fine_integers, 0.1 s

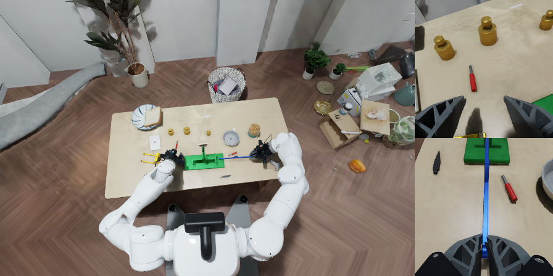R 471 -304 43, -2 64 -77, 100 3 0, 6. L 513 159 63, 73 -16 -66, -33 -94 -13, 44. Camera 1 -6 1289, 44 -2 -90, -5 -100 0
47103,-30360,4305,-17948,-18392,-6448,584,51284,15935,6332,27942,-5577,12807,4350

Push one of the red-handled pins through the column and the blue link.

47103,-30360,4305,-17948,-18392,-6448,0,52499,16387,5570,28425,-4123,12140,4350
